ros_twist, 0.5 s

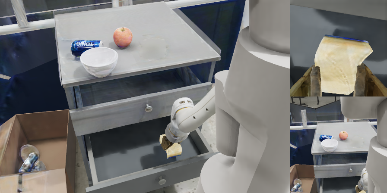R 501 -133 -396, 27 3 -96, -10 100 0, 57. Camera -152 233 514, 72 -27 -64, -35 -94 0

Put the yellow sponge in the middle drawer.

twist: {linear: {x: 0.011, y: 0.000, z: -0.076}, angular: {x: 0.00, y: 0.00, z: 0.00}}
gripper: {position: 0.045}
